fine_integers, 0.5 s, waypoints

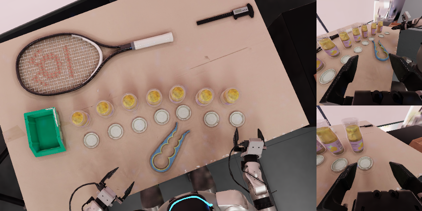R 180 -315 68, 86 -32 -40, -35 -93 -1, 79. L 170 171 142, 49 -85 -20, -86 -50 0, 70. Camera 250 20 1392, 10 -3 -99, -32 -95 0
18006,-31495,6842,24379,-4575,16044,7864,16992,17105,14197,17691,-10187,14437,7010

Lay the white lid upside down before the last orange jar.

17753,-30989,7642,23723,-4028,17159,7976,16973,17180,14172,17774,-10149,14375,7116
